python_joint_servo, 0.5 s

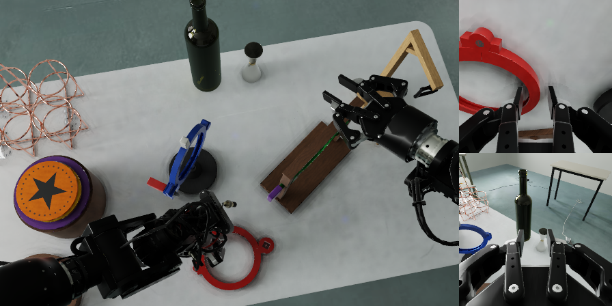R joints 37 -48 54 98 65 -23 -7, 497 -189 321, 76 55 -34, 60 -79 7, 36. L joints -69 11 14 -78 98 -34 3, 333 49 17, 13 -32 -94, 92 39 -1, 35. Camera 202 34 1011, 29 -4 -96, -14 -99 0
right.servo_j([0.638, -0.834, 0.937, 1.710, 1.135, -0.398, -0.126])
right.gripper.move(0.036)
left.servo_j([-1.209, 0.199, 0.239, -1.357, 1.712, -0.600, 0.050])
left.gripper.move(0.035)

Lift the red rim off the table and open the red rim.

left.servo_j([-1.209, 0.198, 0.243, -1.355, 1.717, -0.598, 0.042])
left.gripper.move(0.000)
